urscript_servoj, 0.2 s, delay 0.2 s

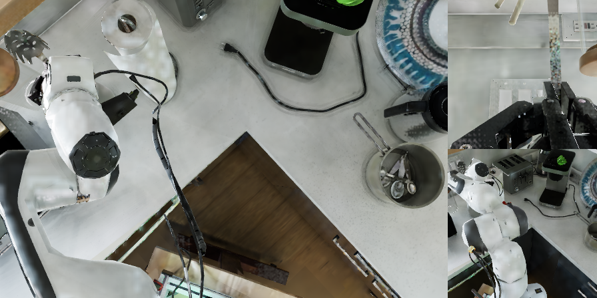R joints 43 14 6 -102 37 166 -47, 533 597 285, 38 70 -60, -88 47 0, 10. Camera 444 176 953, 8 3 -100, 35 -94 0
servoj([0.7572, 0.2484, 0.1076, -1.7736, 0.6482, 2.8929, -0.8119])
rq_move(226)

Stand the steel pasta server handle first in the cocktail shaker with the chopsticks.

servoj([0.8524, 0.3725, -0.0180, -1.6128, 0.3956, 2.7123, -0.5596])
rq_move(255)
